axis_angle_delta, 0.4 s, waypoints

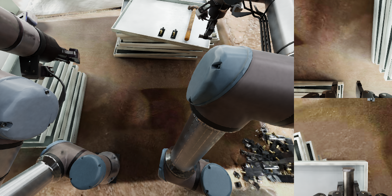R 682 -271 269, 0 0 -100, -96 27 0, 18. L 375 306 401, 45 3 -89, -2 100 3, 31. Camera 75 0 750, 41 5 -91, 6 -100 -3

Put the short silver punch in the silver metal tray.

right position: 3.7 1.9 -3.8; rotation: 0.22 -0.45 0.87 0.5; gripper: 0.0
left position: 0.0 0.0 0.0; gripper: 3.2
